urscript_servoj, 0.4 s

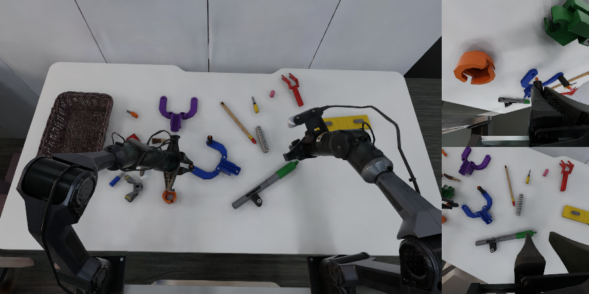R joints 10 83 -51 6 36 -19, 325 -231 174, 38 18 -91, 42 -91 0, 39. L joints -18 110 -47 -74 30 -33, 303 94 61, 14 -55 -82, 97 -7 22, 17. Camera -9 15 903, 41 -3 -91, -1 -100 3
servoj([0.1733, 1.4418, -0.8822, 0.1011, 0.6369, -0.3367]) # right
rq_move(154) # right
servoj([-0.3200, 1.9182, -0.8125, -1.2976, 0.5156, -0.5842]) # left
rq_move(212) # left

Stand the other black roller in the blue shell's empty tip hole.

rq_move(152) # right
servoj([-0.1938, 2.0912, -0.9129, -1.3601, 0.7798, -0.6324]) # left
rq_move(255) # left
